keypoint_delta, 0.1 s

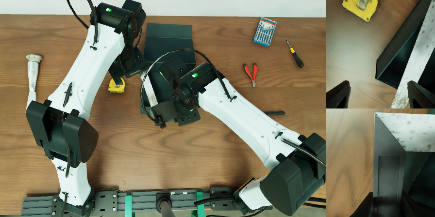R 69 653 199, -6 100 -3, -32 1 95, 23. L -82 607 306, 2 100 -3, 88 0 48, 58. Camera 785, 3 95 32, 100 -4 0

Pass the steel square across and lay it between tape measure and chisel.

R494497489488500521500500475 L500497503501500505491500505
